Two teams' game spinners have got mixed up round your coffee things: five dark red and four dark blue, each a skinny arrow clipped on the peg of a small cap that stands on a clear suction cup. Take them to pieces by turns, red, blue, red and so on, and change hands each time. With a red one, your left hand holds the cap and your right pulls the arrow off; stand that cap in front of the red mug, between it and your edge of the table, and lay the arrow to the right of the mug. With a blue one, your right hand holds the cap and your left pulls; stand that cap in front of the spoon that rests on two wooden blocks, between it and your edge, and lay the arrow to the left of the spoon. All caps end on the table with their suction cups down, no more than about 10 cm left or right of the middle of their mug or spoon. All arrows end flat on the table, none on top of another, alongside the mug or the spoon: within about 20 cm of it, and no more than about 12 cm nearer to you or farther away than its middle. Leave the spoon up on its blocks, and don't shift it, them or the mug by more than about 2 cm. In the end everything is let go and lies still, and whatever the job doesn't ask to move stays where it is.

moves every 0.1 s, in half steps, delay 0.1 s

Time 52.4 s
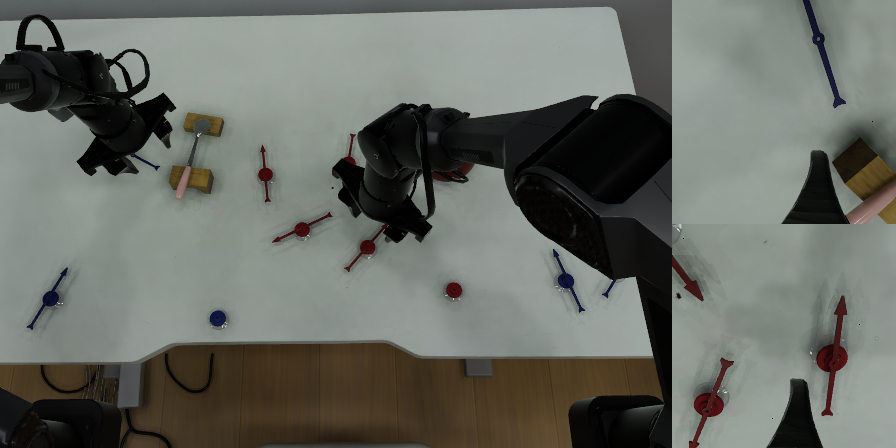C569 R514696326497600495576499435051 L432697353506599511576488563051

hold
R509520506500500500478 L523498485502512501500
R517540513501500498478 L545498471506524502500
R519556515501500498489 L564498461510534503500
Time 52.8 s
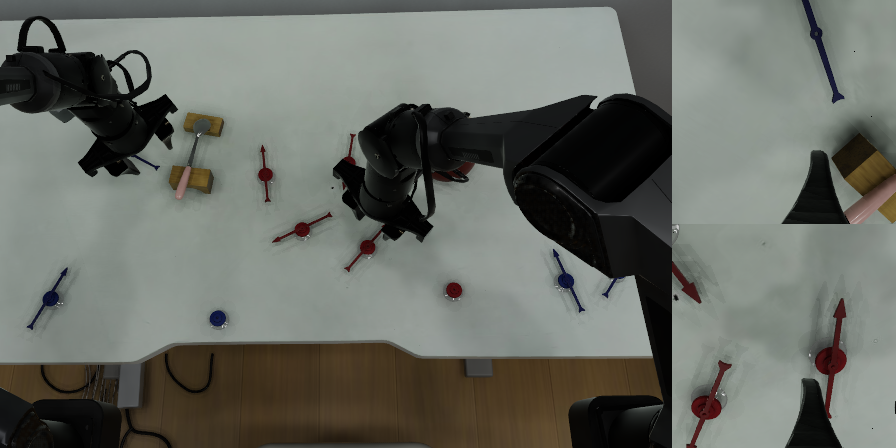C569 R515697326497600494576498435035 L434697352507599512578487561051

R514562518 L571498457514538504500
R506552518 L571496459516540502500
R502542517 L569496458516540502500
R498528514 L568496460518542503500
